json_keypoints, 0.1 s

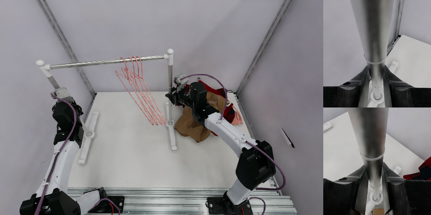R 464 -18 301, 70 70 -12, 71 -70 3, 18. L 381 469 305, 82 56 -11, 55 -83 -7, 19. Camera -75 -2 861, 62 3 -78, 1 -100 -2
{"right": {"points": [380.2, -102.6, 315.4, 450.6, -4.7, 300.3, 477.9, -31.7, 301.4]}, "left": {"points": [282.2, 402.3, 318.0, 391.7, 453.1, 303.7, 370.1, 485.4, 306.2]}}

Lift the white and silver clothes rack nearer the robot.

{"right": {"points": [378.7, -103.2, 287.3, 454.9, -12.6, 265.5, 469.1, -26.6, 266.1]}, "left": {"points": [280.8, 399.4, 286.5, 382.6, 458.9, 262.2, 371.3, 475.4, 263.4]}}
